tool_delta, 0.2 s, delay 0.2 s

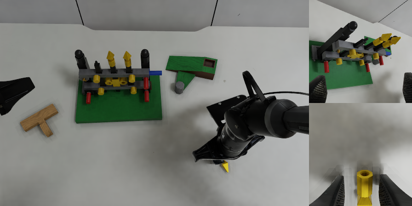R 163 681 214, 0 100 0, 95 0 30, 31. L -249 449 264, 55 44 71, 73 -66 -17, 69. Camera 700, 0 89 47, 100 0 0

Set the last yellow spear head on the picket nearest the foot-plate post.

R501502504499500501501 L500500500500500500501
